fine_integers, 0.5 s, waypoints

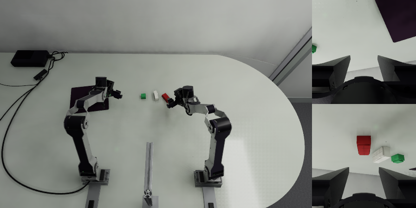R 464 -113 86, 65 46 -61, -58 82 0, 54. L 502 252 87, 66 -16 -73, 32 94 8, 57. Camera -163 -13 1029, 52 0 -85, 2 -100 1
46379,-11342,8582,-6831,21436,3344,5394,50196,25198,8688,4264,23538,-529,5691

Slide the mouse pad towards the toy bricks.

46379,-11339,8583,-6835,21422,3340,5398,49779,30108,8060,-199,23783,1656,5836
